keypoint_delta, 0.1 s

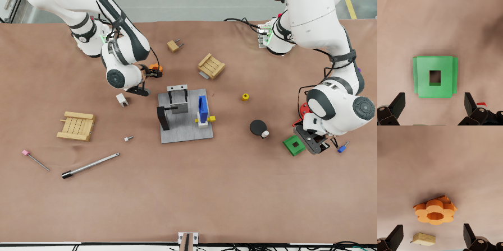R -211 872 626, 17 76 63, -96 0 27, 88. L 495 879 247, 0 100 1, -49 -1 87, 89. Camera 932, -2 94 34, 100 2 0

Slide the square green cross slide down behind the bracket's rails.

R500500500504500498495500501 L501516500500500499499499498
